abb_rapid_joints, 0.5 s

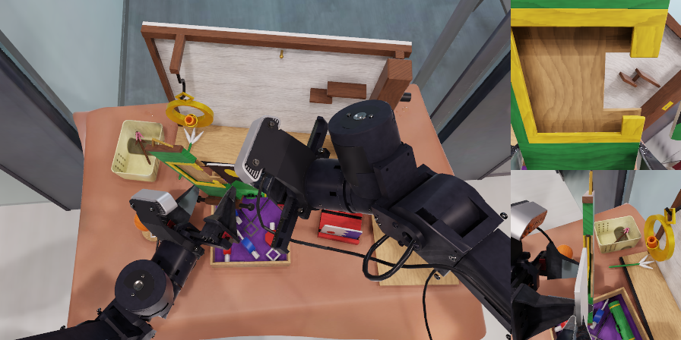R joints 34 85 76 -29 -26 -22, 318 -3 296, 31 75 -58, 93 -38 0, 3. L joints -42 95 21 71 -16 -35, 336 61 190, 89 -44 -9, -31 -75 58, 72. Camera 126 -3 813, 37 0 -93, -3 -100 -1
T_ROB_R: MoveAbsJ [34.4,84.9,75.9,-29.0,-26.3,-21.8], vmax, fine, tool0;
T_ROB_R: g_MoveTo 2.9;
T_ROB_L: MoveAbsJ [-42.1,94.8,21.3,71.3,-16.2,-35.1], vmax, fine, tool0;
T_ROB_L: g_MoveTo 71.7;

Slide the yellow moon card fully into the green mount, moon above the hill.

T_ROB_R: MoveAbsJ [35.4,86.7,75.7,-26.0,-25.7,-20.9], vmax, fine, tool0;
T_ROB_R: g_MoveTo 0.0;
T_ROB_L: g_MoveTo 31.0;
